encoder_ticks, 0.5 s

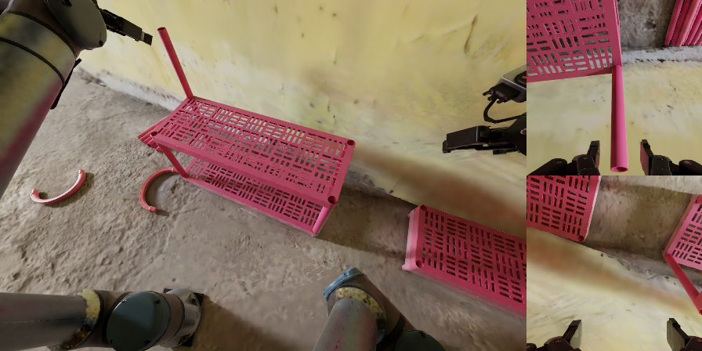R joints 44 -125 109 -95 -69 -41, 382 -370 423, 50 0 -87, 0 100 0, 87. L joints 95 -90 80 -121 -112 25, 621 393 529, 64 -32 -70, 46 89 1, 45. Camera 72 -11 763, 52 12 -84, 12 -99 -6
2552,622,3284,970,1257,1584,87,3128,1029,2962,671,777,2333,45

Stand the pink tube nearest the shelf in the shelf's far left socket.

2552,622,3284,970,1257,1584,87,3131,1026,2959,677,775,2335,45
